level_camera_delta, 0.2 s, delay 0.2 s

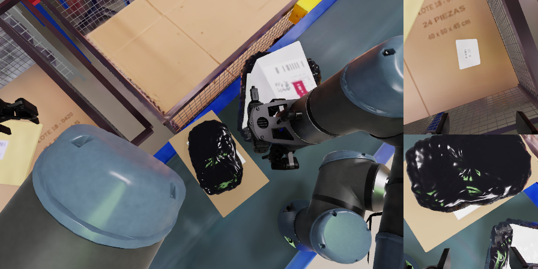R 135 483 118, -16 99 3, -9 -4 100, 67. L -532 568 193, -8 100 -4, 90 9 43, 75. Camera 1147, -2 96 28, 100 2 0

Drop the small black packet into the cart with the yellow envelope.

R481514438494505507499 L500500500
